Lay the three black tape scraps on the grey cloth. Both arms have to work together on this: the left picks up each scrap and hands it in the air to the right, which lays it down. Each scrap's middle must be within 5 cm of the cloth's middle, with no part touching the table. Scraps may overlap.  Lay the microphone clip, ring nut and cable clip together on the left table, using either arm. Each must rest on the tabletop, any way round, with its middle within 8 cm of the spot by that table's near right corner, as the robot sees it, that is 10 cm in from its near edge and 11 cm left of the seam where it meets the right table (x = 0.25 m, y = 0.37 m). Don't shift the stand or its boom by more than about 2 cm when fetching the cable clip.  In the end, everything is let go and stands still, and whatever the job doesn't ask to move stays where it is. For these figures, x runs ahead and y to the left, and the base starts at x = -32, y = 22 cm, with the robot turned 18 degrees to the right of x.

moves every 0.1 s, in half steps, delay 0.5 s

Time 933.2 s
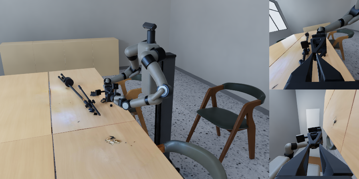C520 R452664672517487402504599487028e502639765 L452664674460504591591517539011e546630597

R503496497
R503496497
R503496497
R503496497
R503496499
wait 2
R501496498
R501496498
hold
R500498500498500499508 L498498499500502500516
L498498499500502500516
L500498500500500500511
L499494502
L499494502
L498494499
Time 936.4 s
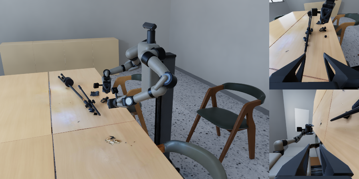C520 R443669700513514402484598512029e504628778 L456674648454542578587505549054e549606583

R480516567522504516500 L502514437475486481500
R480516567522504516500 L504514438475486479500
R481516570522504516500 L500514437475486479500
R479514569524502516500 L499514439475488479500
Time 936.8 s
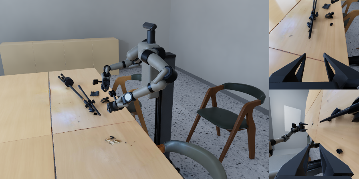C520 R438672714508532405473592529029e506623782 L457680633456563564583501556054e548597581

R477514568524502516500e516504497 L496514442477488482500
R478514566522504516500e516510495 L499516439477488482500
R476512566520506515500 L501518439475488479500
R475510570522504516500 L499520441475488479500
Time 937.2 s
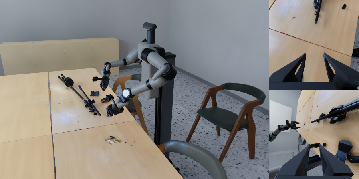C520 R434674727500547412463582543029e509620784 L459685619463581545576499564054e547593580

R479514571524504516500 L497520444477488480500
R477512568523502518500e515512492 L500524449478488478500
R477512568523502518500e514516490 L499524451477488480500
R474506567519504519500 L495520465484492484500
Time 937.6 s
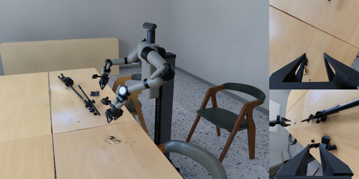C520 R430677739494559420456570555029e511620784 L460689607471591528570500571054e545594580

R473506569522504518500 L494514475489494488500
R474510572524506516500 L491504489495498496500
R476514572524506516500e508516488 L492500504
R474514572523504518500e507520485 L496498507
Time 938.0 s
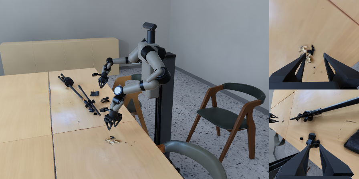C520 R425681755483572433449552568029e514620784 L462695591488599505562503578054e539600581

R470510566519504519500 L496498505
R472520560520504517500 L496498505
R472524558520504515500 L496498507
R480516535512502508500 L496498505
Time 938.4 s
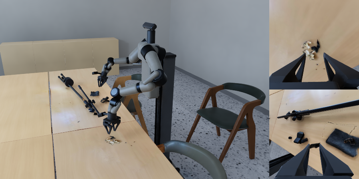C520 R419683769472579445445534576029e515622783 L462698586495600497559505581054e534603583

R482512530510504508500e492516487 L496498505
R478510529511502510500e492520485 L496498507
R482512523508502509500 L496498507
R486510523506502506500 L496498505
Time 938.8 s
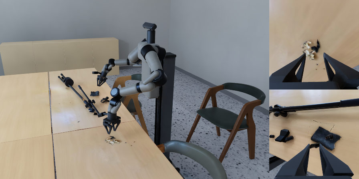C520 R414687782462582457444516581029e516625781 L462698586495600497559505581054e534603583

R487506519506502506500 L496498507
R486502516504502506500 L496498507
R489504513504502506500 L496498505
R491504516504502506500 L496498505
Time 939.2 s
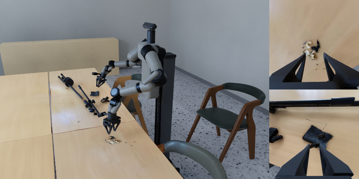C520 R411690788457583464444507583029e514627780 L462698586495600497559505581054e534603583

R491504514505502504500 L496498505
R491504516505502504500 L496498505
R490500511505502504500 L496498507
R493498508e498508493 L496498505
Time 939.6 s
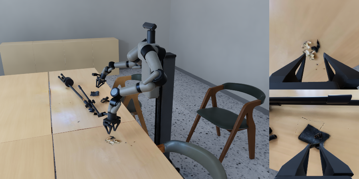C520 R410692791455583466444503583029e513627779 L462698586495600497559505581054e534603583

R496496505e500508494 L499498504
R498496499 L498498506
R498496499 L499498504
R498496499
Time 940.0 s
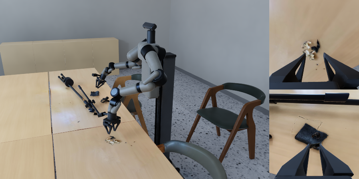C520 R409694793453582468445500583029e512628779 L462698586495600497559505581054e534603583

R498496499
R498496499
R497496501
R497496501
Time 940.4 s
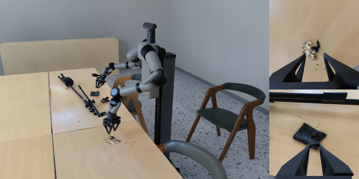C520 R408694794452583470445499584029e512629778 L462698586495600497559505581054e534604583

R497496501
R498496499
R497494501
R497496501
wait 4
R496506499 L497514501
R494516498 L497530501
R492520497 L499538502
R492516499 L503538503
R491508501 L501528503
R493508502 L499520502
R495514503 L500516500
R497512501 L501512498
R499508504 L501510498
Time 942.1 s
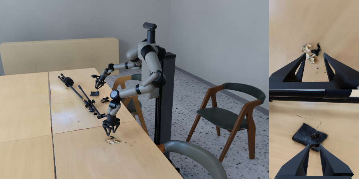C520 R407697793453583469445500584029e510629778 L461701586494600498559505580054e533606584

R496506505 L501508498
R497510503 L501508496
R497508501 L501508496
R497504503 L499508496496500499495
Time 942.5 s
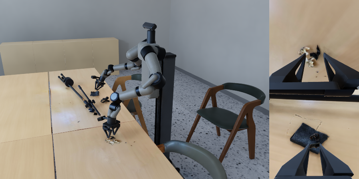C520 R407700793453583469445500584029e509630777 L461706587495600498559504580054e533609585

R497502503 L501506498498500499495
R499502502499500502514 L500504500498498499492
R499502502499500502514 L501504498498498499492
R499502502499500502509 L499504497499498502492
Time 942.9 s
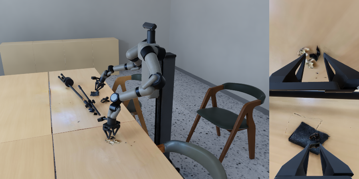C520 R407702793453583469445500584029e508630777 L461707587495600498559504580054e533610585

L500504494497498501492
L502504494498498499492
L502504494498500499492
L501502490497500501492
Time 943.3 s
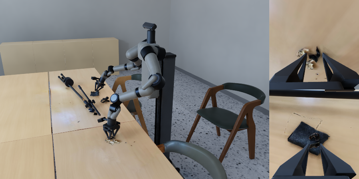C520 R406702793452582469445499584037e508630777 L461708587495600498560504580045e532610586

L498502487496498501492
L499502489496500501495
L499502489496500501495
L500502487496498501506
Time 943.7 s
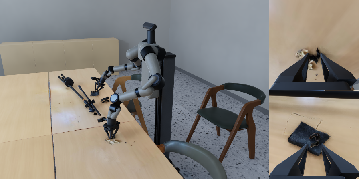C520 R406702793452582469445499584042e508630776 L461709588496600499559504580034e532611586

L500502487
L500502487
L499502489
R501484498 L499494491497500501508
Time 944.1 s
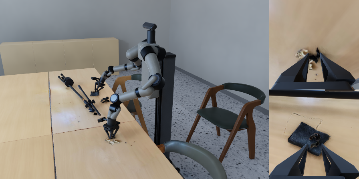C520 R406703793452582469445499583042e507630776 L462709588496600499559503580033e532611586

R501472496 L499488491
R509456484493498496540 L498474499501500504500
R521452475489498490540 L498462506504502508500
R527450463484496486532 L496456518507504511500
R530454453482494485512 L494454517508504513500
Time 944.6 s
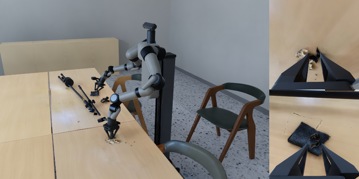C520 R406702793452582469445499583042e508630777 L461709588496600499559503580033e532610586

R533458450480494485500 L499462527512506515500
R533460450480494485500 L498466531514508515500
R531468445480494485500 L500472538514508515500
R529474438478492484500 L497474541514506515500
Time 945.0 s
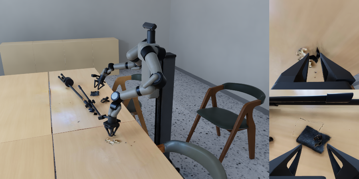C520 R408694789454582464445506583080e511629778 L461704590493600501561503579033e534607584

R530482434478492484500e506508494 L496478545516506516500
R528484435479494487500e506512489 L496480545515508518500
R525486432477496486500 L496480545515508518500
R527486431477496486500 L496480545516508516500
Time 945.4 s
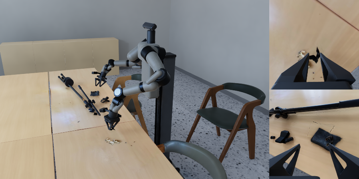C520 R414685780463580452444522580087e514628779 L460696598483598512565502576033e539602582

R526482429477494486500 L494478544516508516500
R528484429475494485500 L494478544515506518500
R527486431475494485500 L495478547515506518500
R527484431475494485500 L495478547516508516500
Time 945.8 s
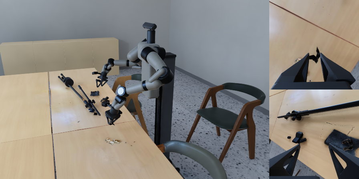C520 R419683767474575439444539573087e515629778 L459692609473593526570501571033e543599581

R528482429475494485500 L495478547516508516500
R525482430477494486500 L495480547516508516500
R526482429478494484500 L494480549518508516500
R527482431477494486500 L494480549518508516500
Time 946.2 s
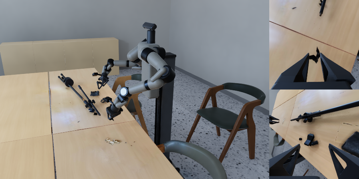C520 R424680756481568429446553565087e515629778 L458688618465586537574501567033e545597581

R527480431475494485500 L494480551515508518500
R527482431475494485500 L493478553515508518500e496510505
R525480430475494485500 L492476556517508518500e494512504
R525480432475494485500 L488478549517508518500
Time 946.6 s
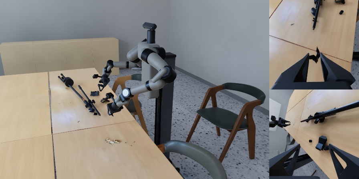C520 R430678741492556418451570552087e515631776 L456683630458574552579502562033e547598581

R525480432477494486500 L485480539515506518500
R526480433477494486500 L492482548516506516500
R525480432477496486500 L494482551516508516500
R524482434477496486500 L494482551518508516500
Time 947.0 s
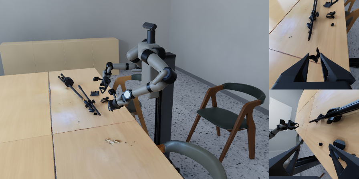C520 R435676727500543410458582539087e514634774 L456678642454561564583503556033e548601582

R524482434477494486500 L494482551518510516500
R523480436477494486500 L494484551518510516500
R523480436477496486500e497510484 L492480550518508516500
R523482436477496486500e499510485 L492480550518508516500
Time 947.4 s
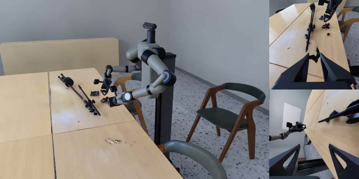C520 R440674714507527404465591523087e514638770 L454673652451547573585507552033e547606583

R522488440479496487500 L492482548516508516500
R516486446481498487500 L492486542513506513500
R510486463488498492500 L496492526508504509500
R508490471490498492500e492498499 L497496516504504506500
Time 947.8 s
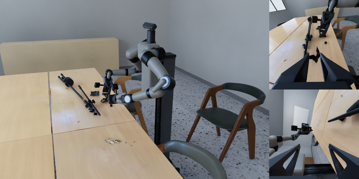C520 R445671700513510401475596507087e513642765 L453669663452531582587511547033e547614587

R508490471490498492500e489496503 L499500510503502503500
R509494473493496496500 L499498510503502503500
R504494480495498496500 L499500508
R501492485494500498500 L498502506501502503500
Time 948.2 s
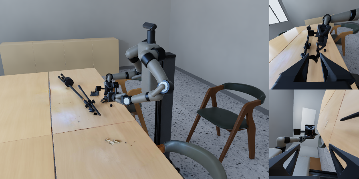C520 R450669688515495401483598493087e513645761 L452665672453517587588515544033e547622591

R503492484495500496500e492494506
R503494486495498496500e488490511
R503498491
R501496492497498497500
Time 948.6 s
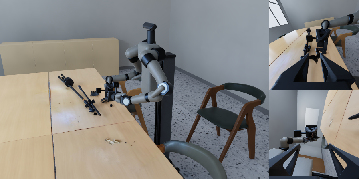C520 R451668682517489402488598487087e512645760 L452664674454513588589517543033e546624593

R504494489
R502496494
R501496498e494492511
Re494492511
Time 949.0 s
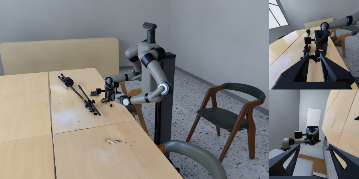C520 R452667679517484403490598483087e511645759 L452664675455512588589517543033e546625593

hold
hold
hold
hold
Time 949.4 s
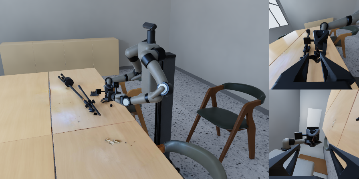C520 R452666677517483403491598481087e510645759 L452664675455513588589517543033e546625594

hold
hold
hold
R501498496496500501500
R503496492492500499500
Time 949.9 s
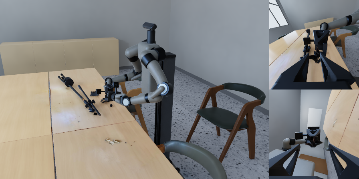C520 R452666677517482403492598481087e509645759 L452664675455513588589517543033e546626594

R504494489490500499500
R505496485490500499500
R504496487492500499500
R504494489492500499500e495496503
R502492488492500499500e493496502
R504492493494498500495
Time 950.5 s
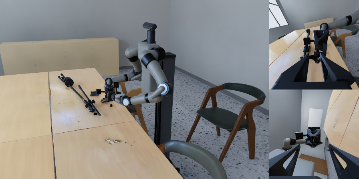C520 R452666676517480404492597478087e509645760 L452664675455513588589517543033e546626594

R501494498496500501495
R501496498498500499492
R503498499498500499492
R503498499498500499492
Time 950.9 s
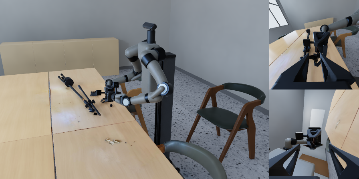C520 R453666674517476404492596474087e509645759 L452664675455513588589517543033e546626594

R503498499498500499492
R501498498500500500492
R501496498500500500492
R503496499498500499492
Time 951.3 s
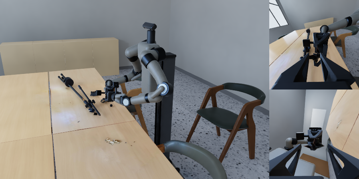C520 R453665674517474405492596472078e508645759 L452664675455513588589517543033e546626594

R503498497498500499492
R503498497498498499492
R501496498498498499495
R503496499498500499495
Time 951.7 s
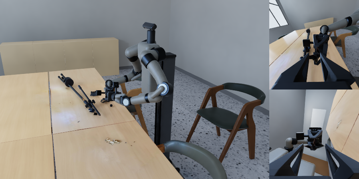C520 R453665674517474405492596472064e508645759 L452665675455513588589517543033e546626594

R503496499497500501506
R503498499
hold
R503496499
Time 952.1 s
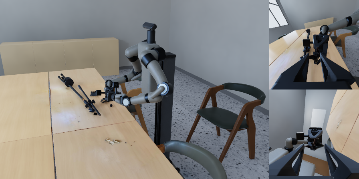C520 R453665674517474405493596472061e508645759 L452665675455513588589517543033e546626594

R503496499
R503496499
R503496499
R503496499
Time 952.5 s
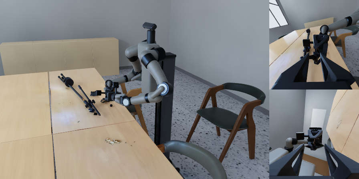C520 R453665673517473405492596472061e508645759 L452665675455513588589517543033e546626594

hold
hold
R500498500500500500508 L500498500500500500516
L500498500500500500516
L500498500500498500510
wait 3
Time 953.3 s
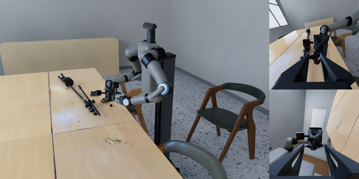C520 R453665674517473405492596472061e508645759 L452665675455513588589517543036e546626594

R498504512 L502498488
R496506526 L508496477498500499500
R489514547508502503500 L505504472491500495527
R480520561516504508500 L497506472485500493527
R478520566523504512500 L480514483477502488515
R479518565525504515500 L468522494469504485500
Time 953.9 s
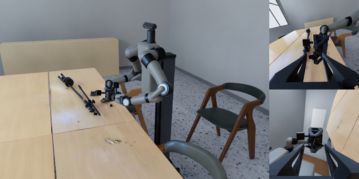C520 R453665674517473405492595471061e508644760 L452665675455513588589517543047e546625593

R477516562526506517500 L465520503467506485500
R477518562528506516500 L466518514469506485500
R479520563530506516500 L465518511466506487500
R477520564530506516500 L462518513468506487500
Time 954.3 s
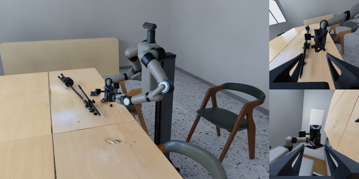C520 R450667683516480403488597478061e508641764 L452667670456522587589516542072e546622591

R477520564528506516500 L460518512469506485500
R477520564528506516500 L461520510467506485500
R477520564530506516500 L462524506467504485500
R477518564530506516500 L460520508467504485500
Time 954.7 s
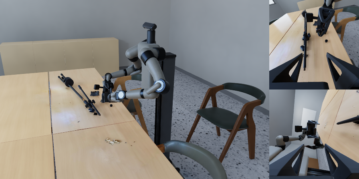C520 R444669696513499401476597496061e508636771 L446674670461547579592514536073e539620590

R477518564528506516500 L461522510467506485500
R474518565529506514500 L461520510467506485500
R474520565529506514500 L461520510467504485500
R472518566528506516500 L461520510467504485500
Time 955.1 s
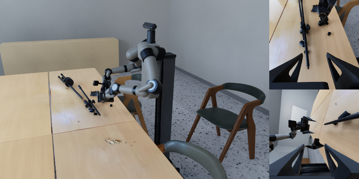C520 R439672709507519402465592516061e510632775 L439679671470568567595512530073e527621594

R475518568528508516500 L463520509469506485500
R475518570528508516500 L466520508469506485500
R475518568528506516500 L475516504475504487500
R473518569528506516500 L481510506482502492500
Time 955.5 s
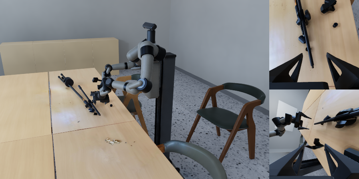C520 R434675722500538408456583534061e512629778 L432686672481585549596507526073e512620600

R472518571530508516500e510504495 L491504503489502494500
R472516571528508516500e511508493
R472512566526508517500
R472510566526508517500 L501500496
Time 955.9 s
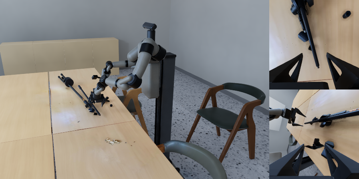C520 R429677733492553415449571549061e513627780 L427691672491595531597502522073e498617609

R472514571528510516500 L501500496
R474516572527508515500
R473518569527508515500
R472520571527508515500e504514489
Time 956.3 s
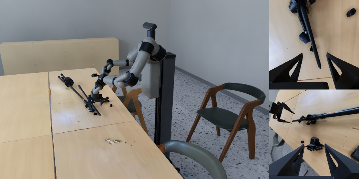C520 R423680747482568429444553564061e515627780 L424692674495597523598500521073e493615615

R472526565525508515500e501518485
R475528551517506512500
R482520534512504508500
R483514532510504508500
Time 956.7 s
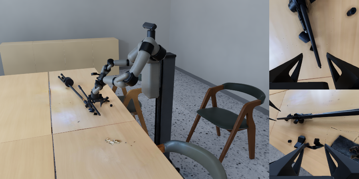C520 R417683761469577445442530576061e516627780 L424692673496597523598500521073e493615615

R484514530510504508500
R488518530509504505500
R488514523507504504500
R489508520507504504500e497512491
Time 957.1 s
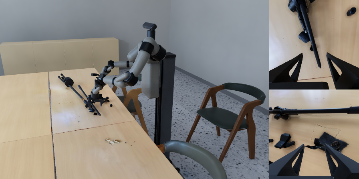C520 R412688772460581458443514581061e516628779 L424693673496597523598499521073e492615615

R491506516507502504500e497512489
R492508512
R494510511501502503500
R495506515503502503500
